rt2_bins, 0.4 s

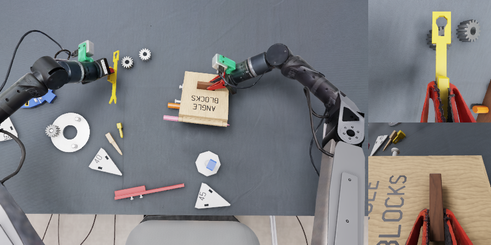R 501 -85 87, -19 80 -57, 88 -12 -47, 12. L 552 245 103, 28 -40 -87, 15 -88 46, 10. Camera 279 0 995, 11 1 -99, -2 -100 -1

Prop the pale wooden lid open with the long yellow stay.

0 128 128 128 128 128 128 255 123 116 137 115 140 135 255
